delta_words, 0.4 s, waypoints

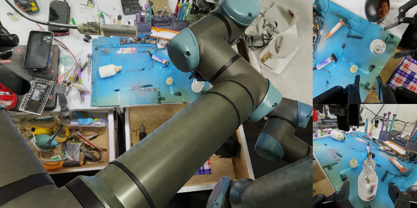R 240 712 316, -71 48 51, 56 -4 83, 69. L 149 621 326, -11 99 5, 53 10 -84, 30. Camera 776, 6 94 32, 100 -6 0

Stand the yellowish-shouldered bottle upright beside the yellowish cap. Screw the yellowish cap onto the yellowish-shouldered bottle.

R up 90 tipaway 18 ccw 22 tipright 23 close 10 L left 110 down 40 tipaway 7 cw 13 tipleft 12 open 14
